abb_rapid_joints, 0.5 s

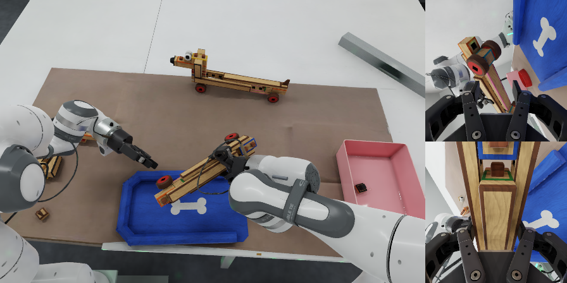R joints 60 -17 -7 -149 71 178 27, 379 -3 192, 39 63 -67, -53 -45 -72, 64. L joints 5 14 -4 -125 -56 73 -101, 376 207 166, -52 -85 -12, 40 -11 -91, 55. Camera 0 -1 975, 51 1 -86, 6 -100 2
T_ROB_R: MoveAbsJ [59.6,-17.1,-7.4,-148.8,71.5,177.5,26.9], vmax, fine, tool0;
T_ROB_R: g_MoveTo 64.4;
T_ROB_L: MoveAbsJ [5.3,13.7,-3.8,-125.0,-55.9,73.1,-101.2], vmax, fine, tool0;
T_ROB_L: g_MoveTo 55.3;

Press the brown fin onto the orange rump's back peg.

T_ROB_R: MoveAbsJ [30.5,-17.5,19.4,-150.3,32.3,167.7,77.8], vmax, fine, tool0;
T_ROB_R: g_MoveTo 24.8;
T_ROB_L: MoveAbsJ [7.2,11.5,-1.2,-122.1,-42.6,69.8,-89.6], vmax, fine, tool0;
T_ROB_L: g_MoveTo 55.9;
